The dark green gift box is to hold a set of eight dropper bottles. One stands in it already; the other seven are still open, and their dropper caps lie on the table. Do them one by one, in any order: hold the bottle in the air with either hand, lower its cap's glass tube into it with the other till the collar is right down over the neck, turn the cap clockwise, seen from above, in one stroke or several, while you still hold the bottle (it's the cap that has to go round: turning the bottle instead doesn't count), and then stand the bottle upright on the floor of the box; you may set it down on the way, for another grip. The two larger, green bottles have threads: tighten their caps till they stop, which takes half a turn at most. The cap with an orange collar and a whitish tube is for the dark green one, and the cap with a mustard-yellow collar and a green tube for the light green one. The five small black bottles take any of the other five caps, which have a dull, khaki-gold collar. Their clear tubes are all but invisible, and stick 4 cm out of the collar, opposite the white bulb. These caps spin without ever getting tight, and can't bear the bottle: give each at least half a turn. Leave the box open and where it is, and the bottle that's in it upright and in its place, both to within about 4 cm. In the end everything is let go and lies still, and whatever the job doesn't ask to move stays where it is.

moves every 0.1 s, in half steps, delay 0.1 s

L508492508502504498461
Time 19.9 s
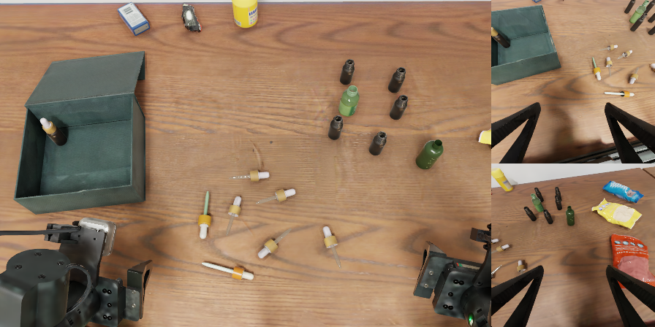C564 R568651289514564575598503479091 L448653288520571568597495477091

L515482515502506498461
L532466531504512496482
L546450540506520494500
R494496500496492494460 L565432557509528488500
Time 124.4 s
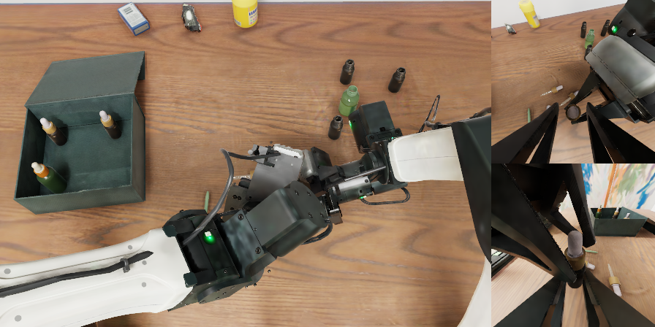C564 R502661310405526482482502598022 L505650313525566571594501466040

L502496498
L502496498
L502496498
L502496500
L502496498
L502496498
L502496500
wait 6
L502500500500500500469
L502500500500500500469
L502500500500500500487
L502498500500500500491
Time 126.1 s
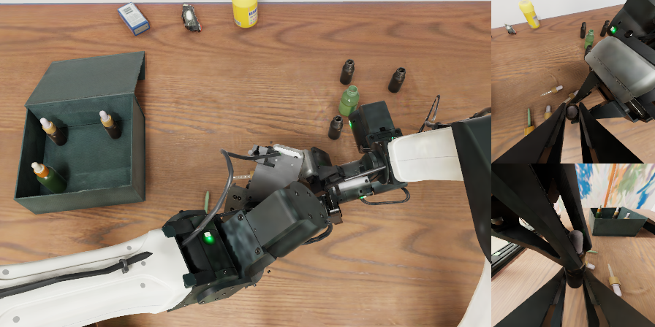C564 R502661310405526482482502598022 L505650313525566571594501466019

L502498500500500500491
L502498500500500500491
L500506498500512498490
L496512496500522496490
L496514492500542498490
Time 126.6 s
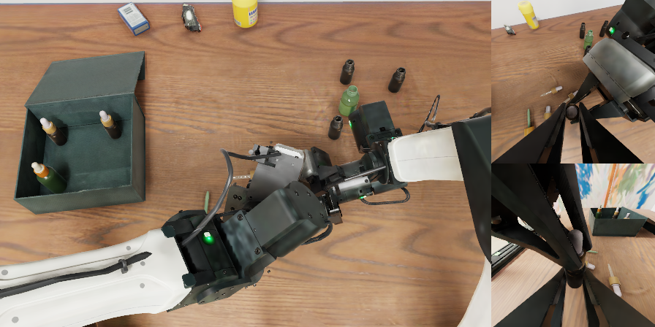C564 R502661310405526482482502598022 L506650313527565571593501464019

L498516490498560502490
L501516488498572506490
L503518484500580508490
R500502496 L507518488502582510490
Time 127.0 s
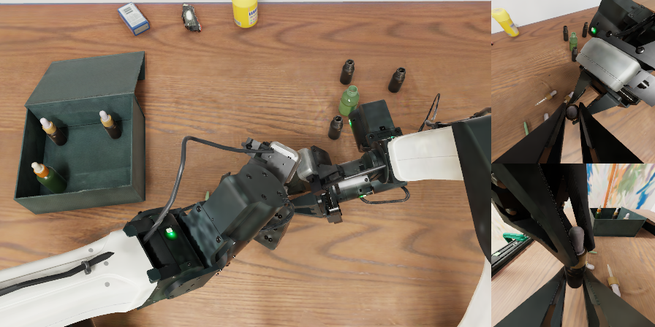C564 R502661311405526482482502598022 L506649313549565559578497438019

R500502496 L512514491502584508490
R500500496 L512512489502586506490
R500500496 L510510490504586504490
R500500496 L510506490506584502490
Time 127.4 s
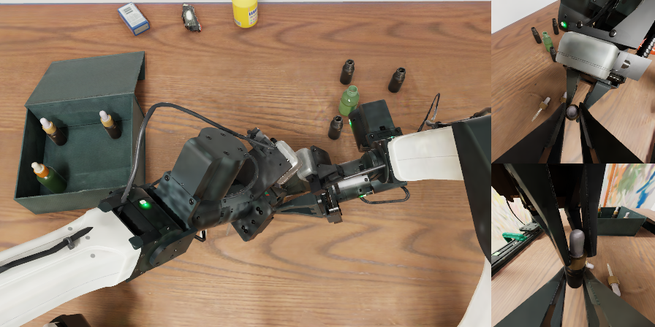C564 R502661311405526483483503598022 L507650312566567535549497413019

R500500496 L508506490506584500490
R500500496 L508506492506584498490
R500500496 L506504492508584494490
R500498496 L506504492510584492490
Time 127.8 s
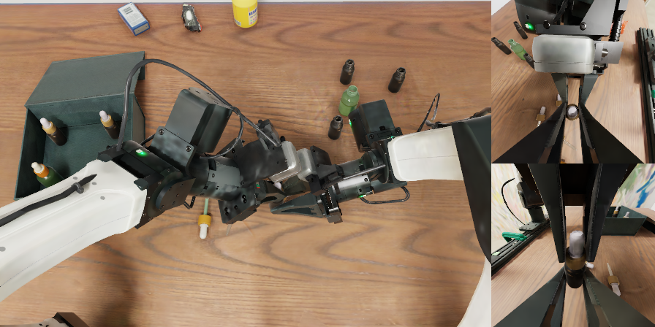C564 R502661311405527483483503598022 L507650311573568505511495401019

L504506494510582490490
L504506498511582487490
L504508500511582485490
L504508498513580485490
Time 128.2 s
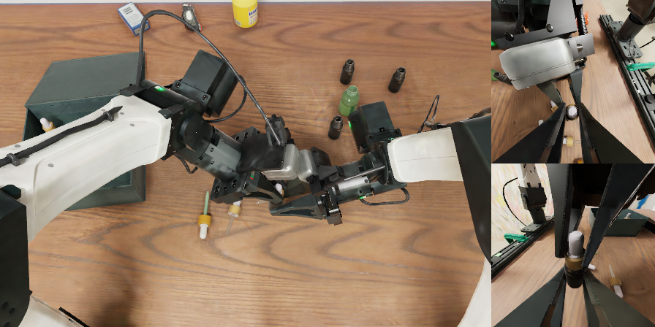C564 R502660310405525482482503598022 L507649310568568473471492405019

R502504502 L506508498513580485490
R502504502 L508508496513568485490
R502506504 L510506498511558483490
R502506504 L506506500509536486524
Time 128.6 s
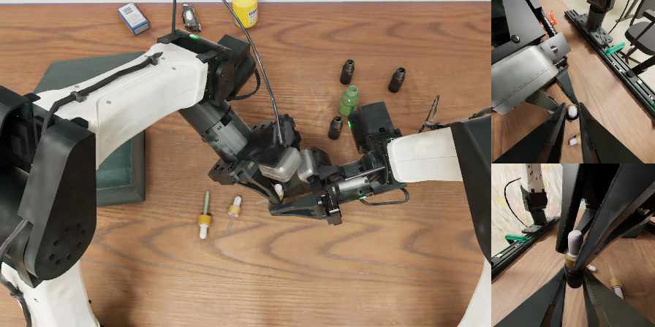C564 R502660310405524482482503598022 L506649309556567452440494420019

R502504502 L504506502507520488524
L498506506504508492515
L495504512
L487490517498500496512
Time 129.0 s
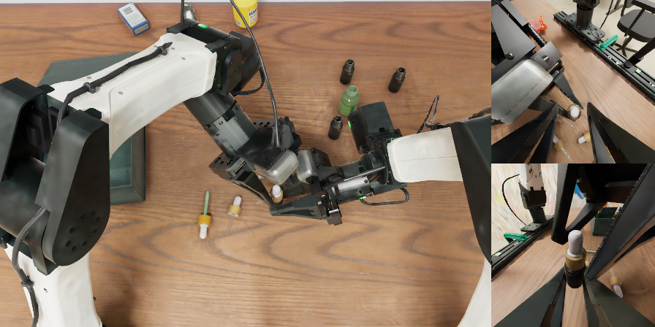C564 R502661310405526482482503598022 L506648309555568451433500426041

L483480521498500496512
L473472521496494496506
L469466522496490494500
L473478511496468494500
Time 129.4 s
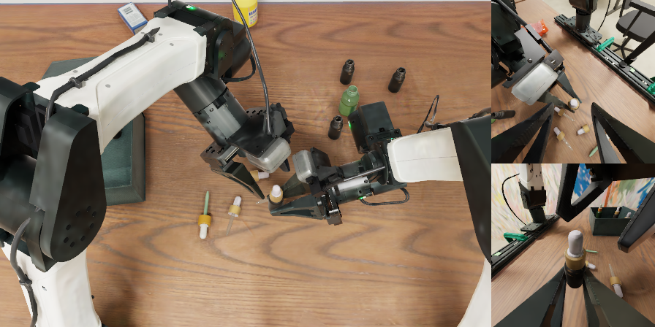C564 R502661310405526482482503598022 L502643312555567451434499425053

L482482505500446492500
L491484480494428494500
L498484462482418497500
L498490456470408495500
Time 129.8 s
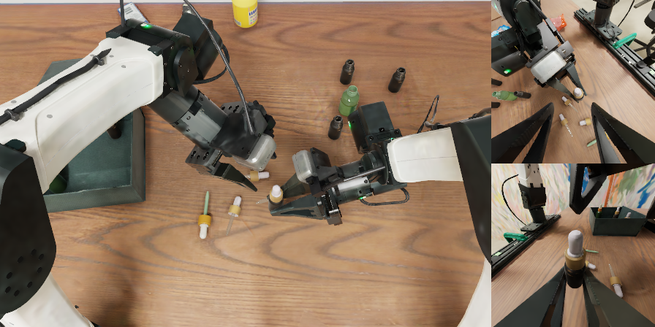C564 R502661310405526482482503598022 L500640314569569479458515410053

L494500458464400496500
L492510456460394496500
L490518460460388496500
L488526469460382496500
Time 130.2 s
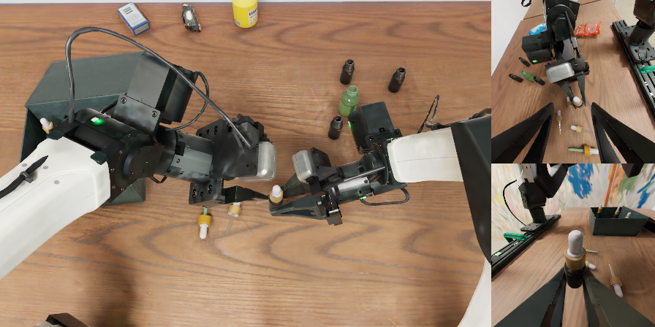C564 R502661310405526482482503598022 L502636308577562513504515401053

L487530481464378496500
L488528499470378497500
L489524517476378497500
L494528534486378497500
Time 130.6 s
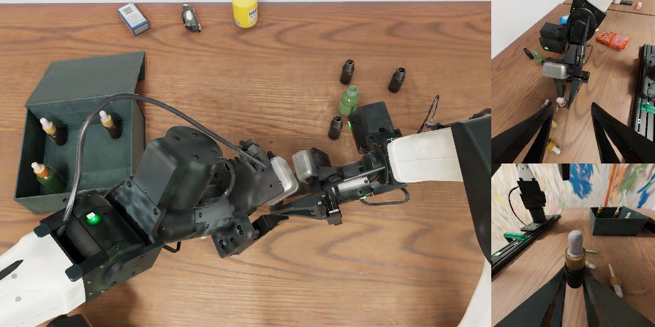C564 R502661310405526482482503598022 L505636302565565540550503414053

L496532544492376496500
L493540562498388496494
L488542577504402496494
L483546565506432494488
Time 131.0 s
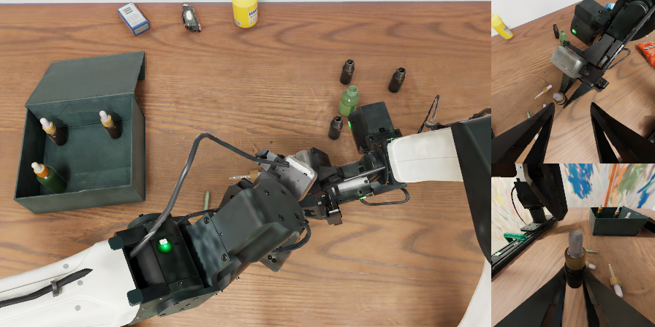C564 R502661310405526482482503598022 L507645307535569563586502449048

L490542545506458494491
L491526524506478496500
L485526513502486500500
L484522507500490502500
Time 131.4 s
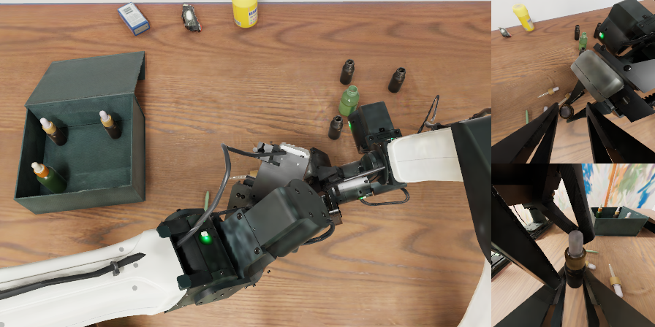C564 R502661310405526482482503598022 L508647312529565570593499462039

L482526503498492504500
L482526503498494506500
L484526503498494506500
L486524501498496506500
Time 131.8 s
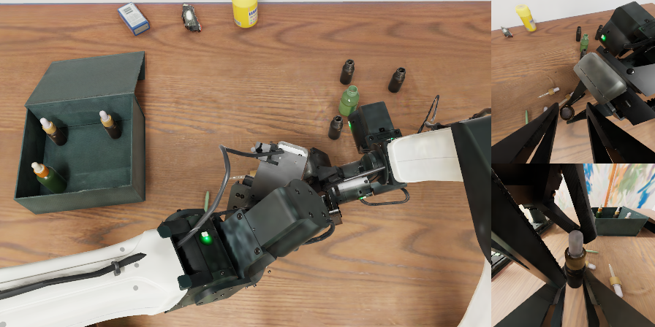C564 R502661310405526482482503598022 L507648312527566570593500464039

L490516500
L496508500
L500502502
hold
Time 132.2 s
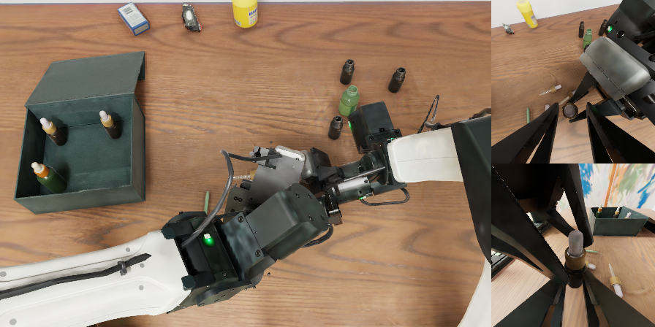C564 R502661310405526482482503598022 L506650312526566570594501465039

hold
hold
L500500500500500500470
L500500500500500500470
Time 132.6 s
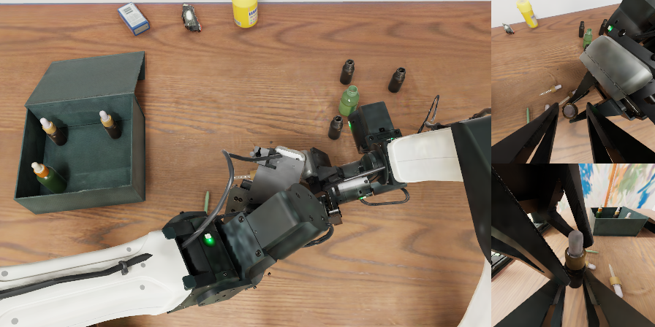C564 R502661310405526482482503598022 L506650312525566570594501465022

L500500500500500500487
L502500498500502500491
L502500498500502500491
L502500498500502500491
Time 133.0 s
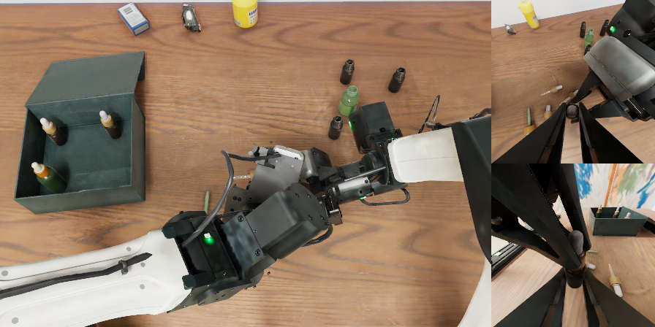C564 R502661310405526482482503598022 L505650313525566571594501466018

L498506496500512498490
L494512492500522498490
L496510490500542500490
R498494498 L497508488498558504490
R498494498 L499508486498570508490
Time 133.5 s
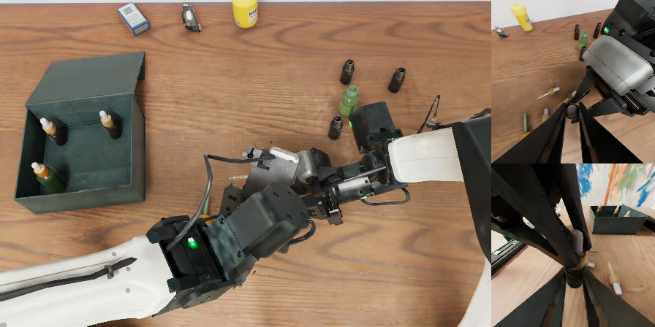C564 R502661310405527483483503598022 L505650313535564569590497456018

R498496498 L499508484500576510490
R498496498 L503506488502580510490
R498496500 L508504492504580510490
L506504490504582508490
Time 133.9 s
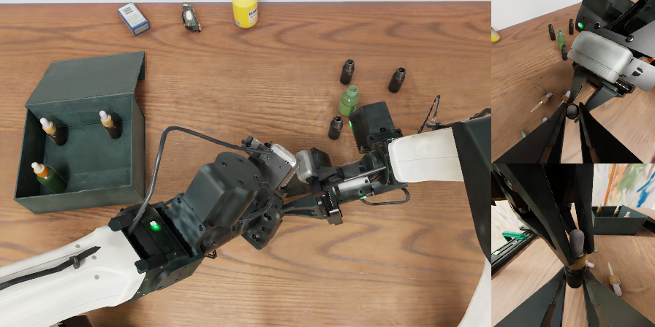C564 R502661310405527483483502598022 L506650312559565548566496425018

R498496498 L504502490506582508490
R498496498 L504502490506582506490
R498496498 L502502490508580504490
R498496500 L500502492508580502490
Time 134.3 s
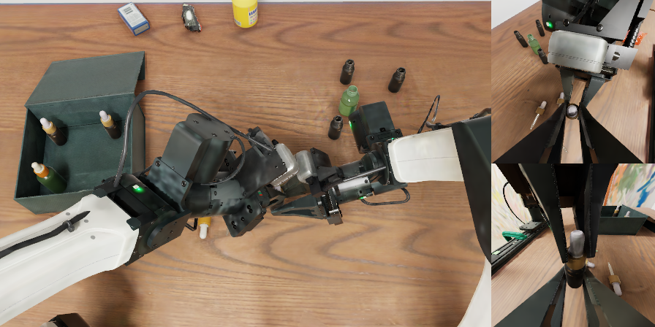C564 R502661310405527483483502598022 L506650311572566522533496406018

R498496500 L500500492510580500490
R500496500 L500500494510580498490
L498502496512580495490
L498502498514578495490
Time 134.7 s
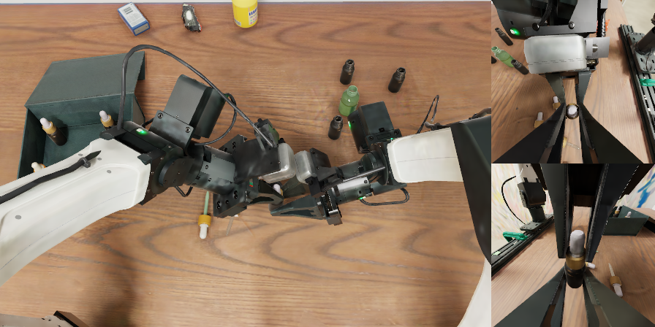C564 R502661310405526482482503598022 L506650310575566491495493400018

L496504498516578493490
L498504498518578493490
R502502504 L498506500518578491490
R500504504 L500506500518566491490
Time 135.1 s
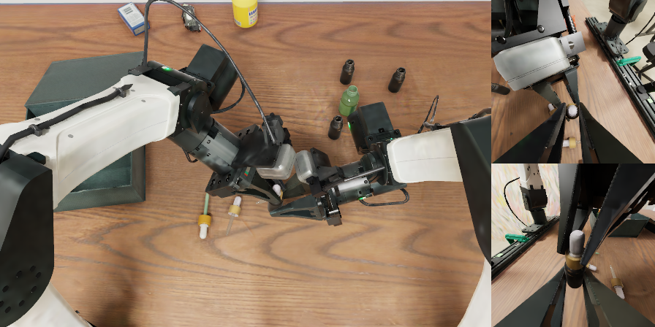C564 R502660309405525481482503598022 L506649309566565463458492409018

R500504504 L500506500518556491490
R500504504 L498502502516538493524
R500504504 L494498508514522495524
R500506504 L493494512512512497516
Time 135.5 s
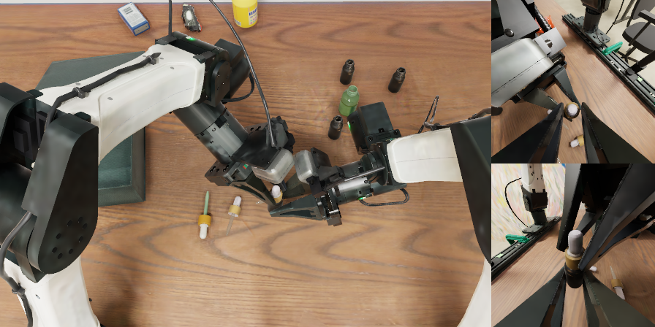C564 R502660309405523481481503598022 L505651308559566453440496420041

R502508504502502494490 L497486516508506496500
R502508502502502494490 L495472516504504494505
R502508502 L491460518502502494505
R502508502 L485444525504500492500
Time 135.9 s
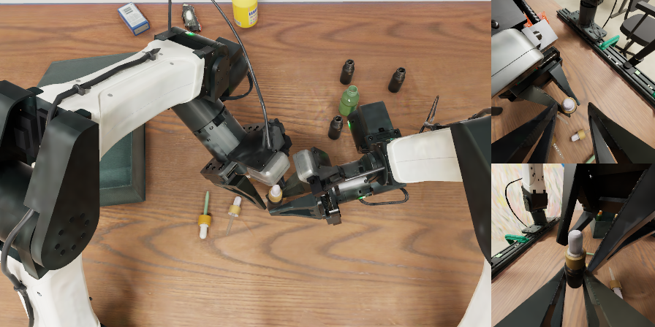C564 R501660310405524482481502598022 L502649309557567452438496421045

R502508500 L481436531506502492500
R502504500 L487448523506502492500
L495464514506504490500
L500478504502504492500
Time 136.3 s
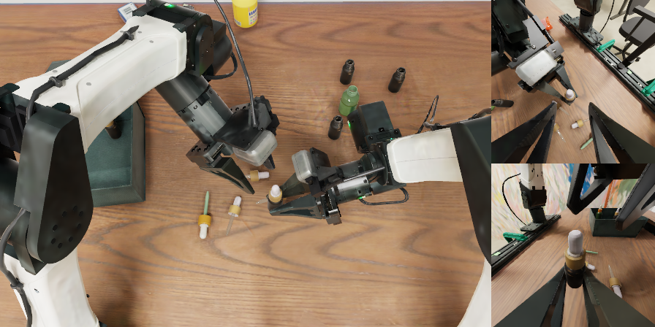C564 R502661310405526482482502598022 L499642312557567452439497421045

L504480506502502492500
L506482508502500494500
L506484508502500494500
L506484508502500494500
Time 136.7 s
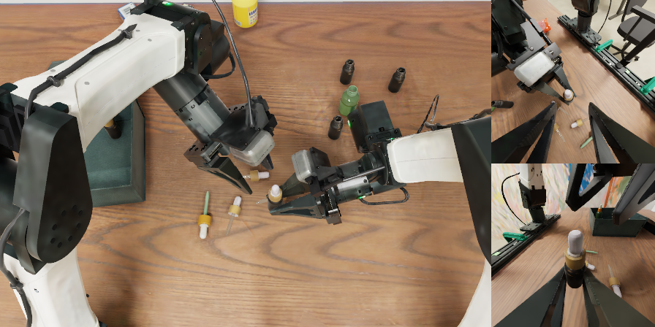C564 R502661310405526482482502598022 L499642312557567452438497422045

L506484506502500494500
L506488504
L504492502
L504492502
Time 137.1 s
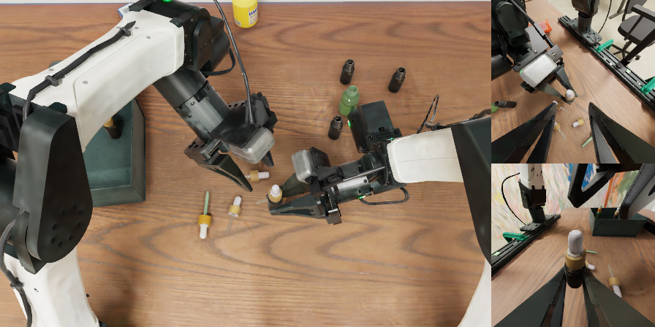C564 R502661310405526482482502598022 L499641313557567453437499422045

L504494500
L504496500
hold
hold
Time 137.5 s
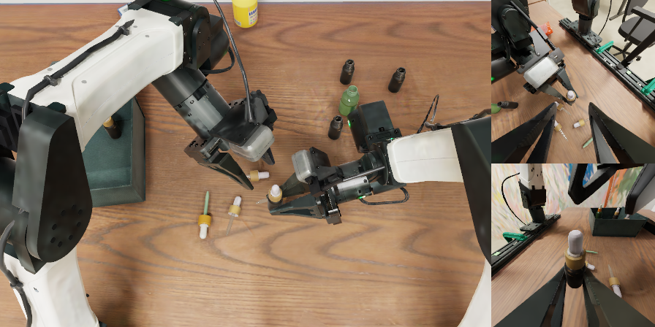C564 R502661310405526482482502598022 L499640313559566453438500422045

hold
hold
R506508496500506500490
R510516492500510500490
R517526485494518498490
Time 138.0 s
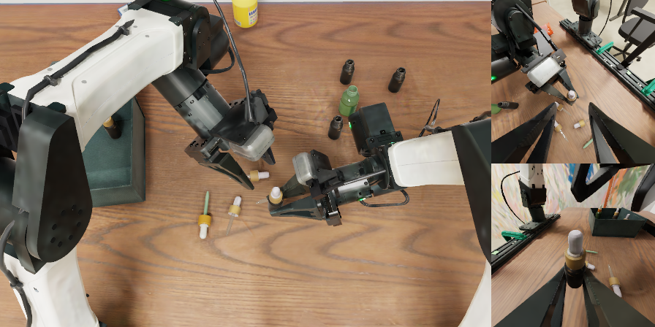C564 R502662309405526485484498599022 L499640313559566453438500422045

R521532483490522498490
R523540481484526497490
R525546481480528495490
R519558485476524493490
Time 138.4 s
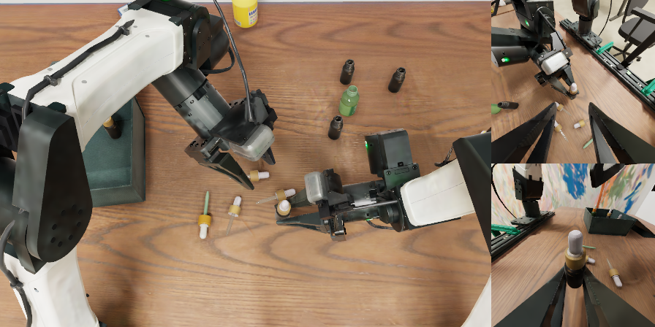C564 R505665307403523497495490599022 L499640313559565453438500422045

R516572489474520493490
R510572494476512493490
R506564496480508493490
R504548502488506495490
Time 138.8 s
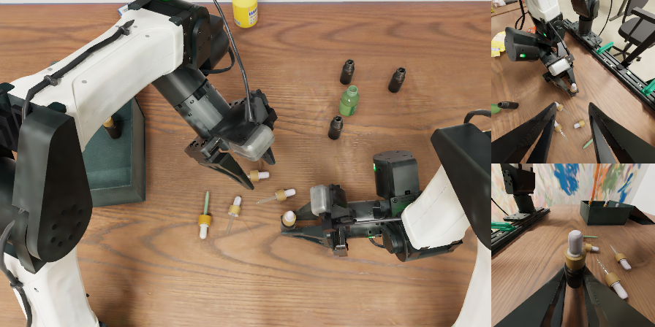C564 R507673305403525501501499600022 L499640313559565453438500422045

R502542504494504496490
R502532504494504496490 L502504500498490504511
R502524504494504496490 L504506498496480508511
R502518506 L504510494493460516505
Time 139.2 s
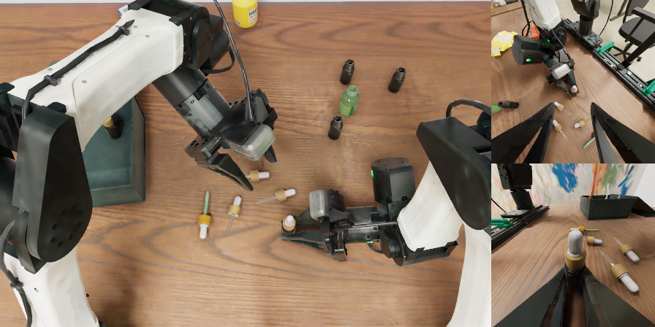C564 R507676305403525502502501600022 L500641314560566455440499420056

R502516506 L503506486489442525500
R502516506 L503498482485428531500
R502516506 L505502476478418537500
R500510506500502498529 L501512476474410541500
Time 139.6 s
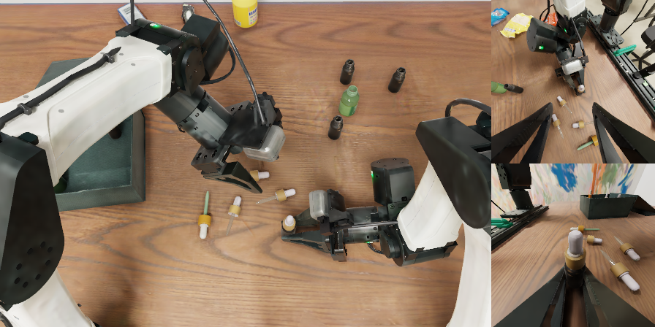C564 R507677304403526502502502600022 L502643314565571473466495406056

R500502506500502498529 L497520478472406543500
R500502504500502498517 L495522484474402543500
R500498502 L494524490478400543500
R512496501 L490526494480398543500
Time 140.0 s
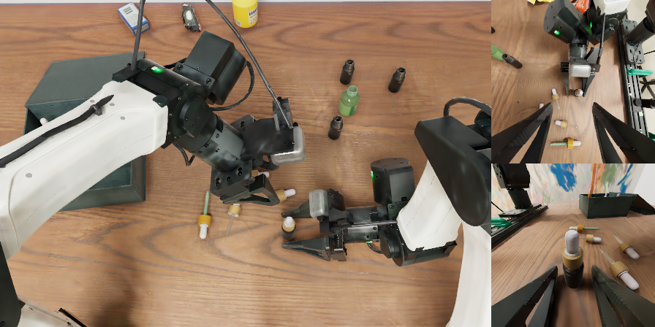C564 R507677305403526502503502600049 L505646311558581491509482402056

R522494501 L488524499484396541500
R538488502 L488524503488396541500
R546484504508502500500 L486520505492396540500
R556474505516506499500 L486518509496396540500
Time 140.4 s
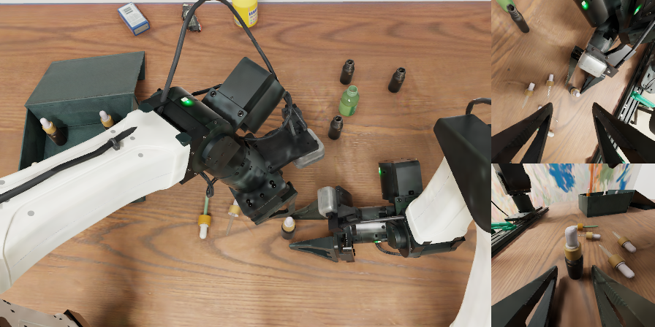C564 R513676304403526502505511599049 L507650308541591503554479418056

R560464507522508499500 L489516515498396540500
R557456511530510499500 L497514520502398538500
R549450520538508498500 L499512520504402536500
R535456516534506500500 L507518514509420526500
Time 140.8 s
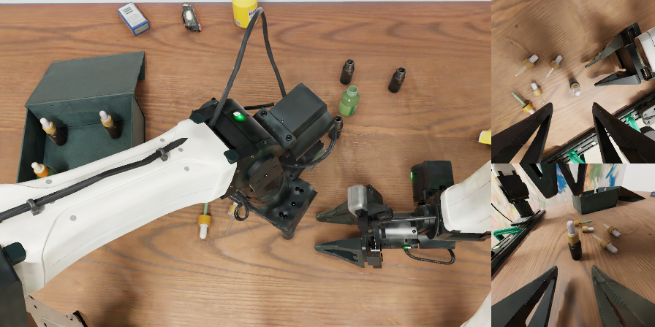C564 R523672303404528509514515598049 L507655306515599508587491451056

R523466515530502501500 L516524509513438517500
R517470511524502501500 L514522503513460511500
R515470511520502501500 L514514505512474507500
R510474510518500501500 L509502512514484503500
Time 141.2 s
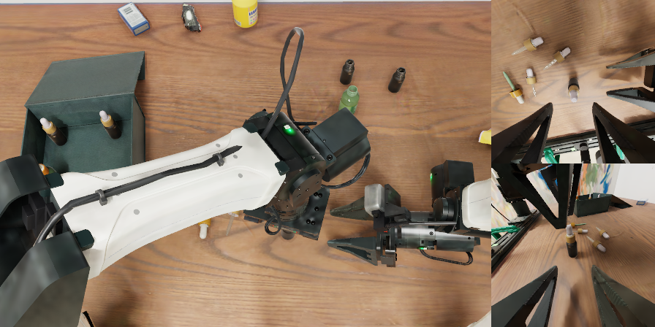C564 R527669304405528514517508598049 L509660304505599510596498472056

R504480510516498501500 L507494516514490501500
R500482510516498501500 L505490518514494501500
R500484510514498501500 L503492518514496501500
R500484508510500502500 L505492518514496501500
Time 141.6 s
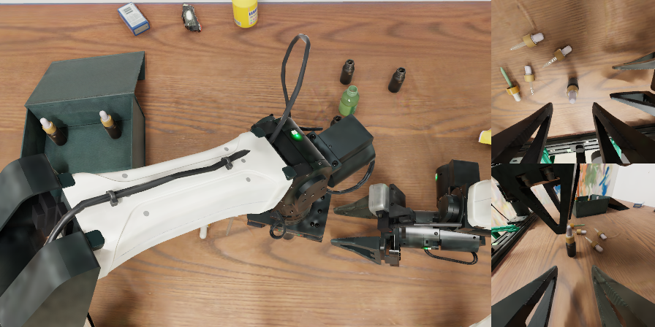C564 R527669304405528515517507598049 L509660304504599511597499475056

R500484508512500501500 L503492516512496501500
R500486506508500502500 L503492512510498502500
R498490504 L500494510508498500500
R500496502 L502496506
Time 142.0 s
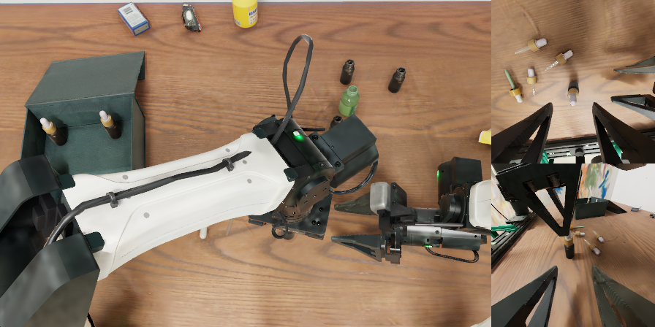C564 R527667305405527516517503598049 L510660305503599515597501476056

R500496500
hold
hold
hold
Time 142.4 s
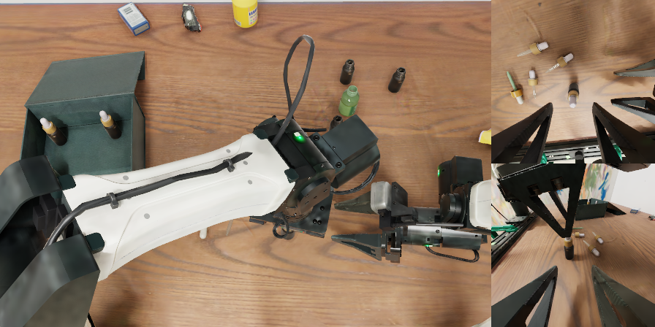C564 R527667305405527516517502599049 L510659306503599517597501476056

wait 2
L500510498
L500524496
L496544492
L485564487494500506500
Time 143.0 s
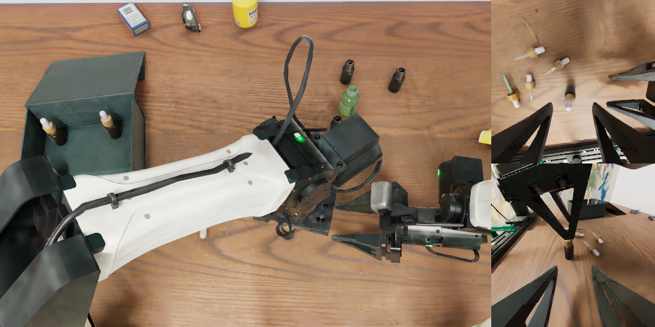C564 R527667305405527516517502599049 L512660307507598519597498476056

L481574485492500508500
L481580485492500510500
L479574483492500510500
L479564485492500508500
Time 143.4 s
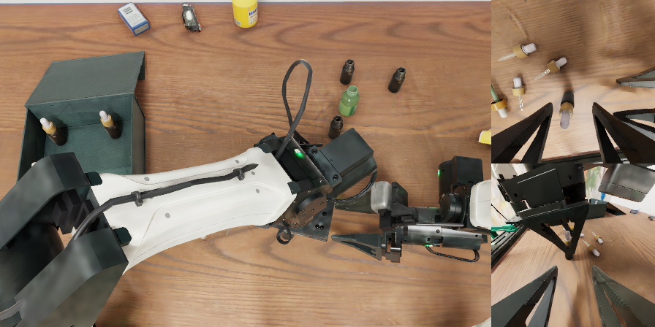C564 R527667305405527516517502599049 L512669307507598519597498476056

L479546485492500508500
L479534487492500508500
L481528487494500508500
L481526487494500508500
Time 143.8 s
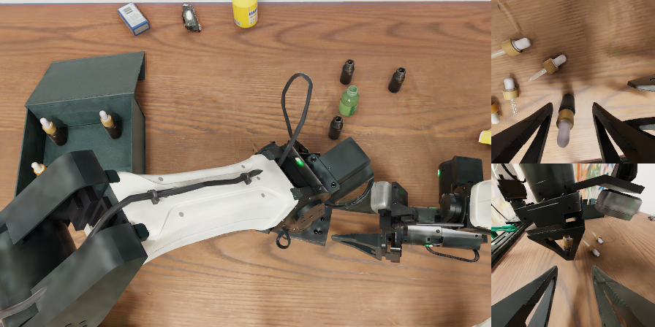C564 R527667305405527516517502599049 L512671307507598519597498476056

L481526487494500508500
L481526487494500508500
L486522491494500506500
L492512494
L496504496
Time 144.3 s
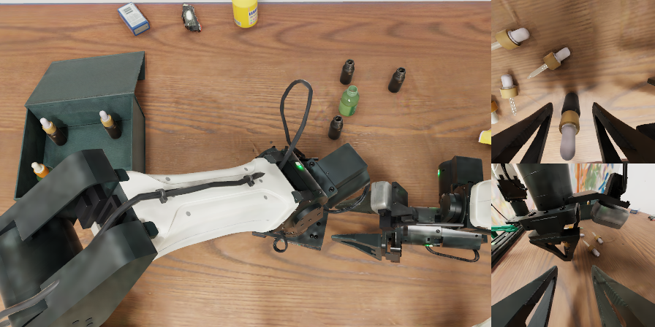C564 R527667305405527516517502599049 L510674305504599517597501476056

hold
hold
hold
hold
L500500500500500500460
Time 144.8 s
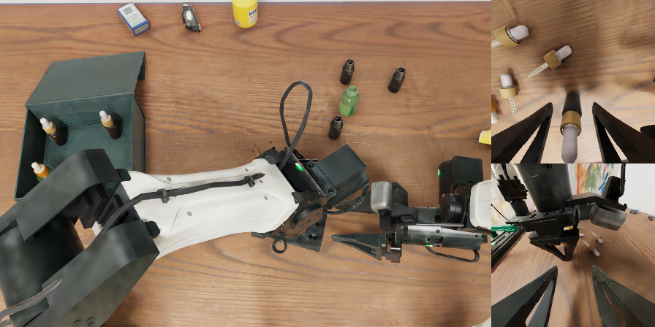C564 R527667305405527516517502599049 L510675305503599517597501476056

L500500500500500500460
L500500500500500500476
L500500500500500500489
L500500500500500500490
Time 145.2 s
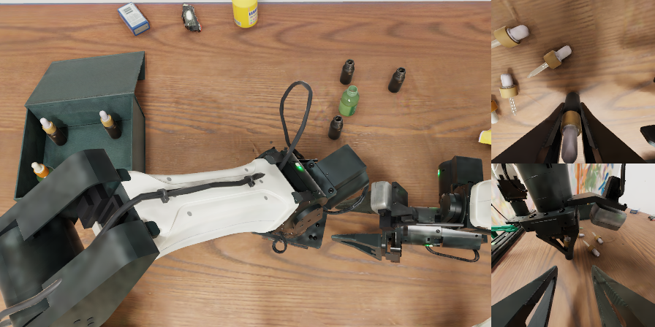C564 R527667305405527516517502599049 L510675305503599517597501476022

L500500500500500500490
R502500506500500500512 L500486500
R505500514500502500512 L500474500
R509500526502504500506 L498450504
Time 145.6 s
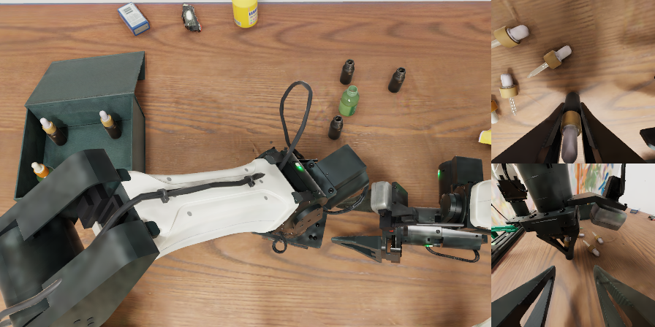C564 R527667305405527516517502598061 L509675305503599516597502476022

R512500535500506500500 L496426508502498496490
R514500545498510502500 L477404531506490490490
R516500551494512502500 L460392548509482486490
R521502557488514505500 L431394561509476486490
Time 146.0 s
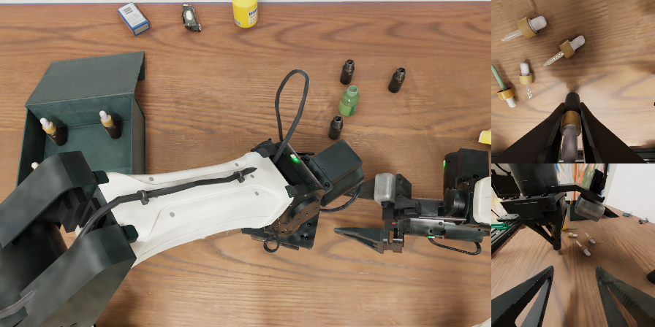C564 R530665312406526521521495598061 L502667305498599513598505481022

R525502565486516505500 L417404564510474490490
R528504573484518505500 L409410560510476492490
R528504577484518505500 L405414557508478492490
R530506577480520505500 L401418559508478492490
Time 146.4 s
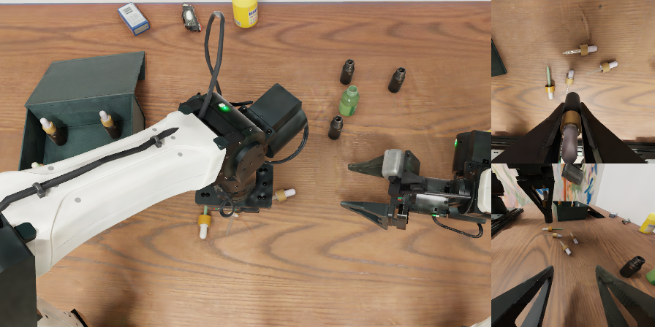C564 R534664323408525529529493596061 L485656313497599513600504499022

R530508579480520505500 L401420561510478492490
R532510579480522505500 L399434565512478493490
R532510581478522505500 L395446563512478493490
R532512581478522505500 L389458561510478496490
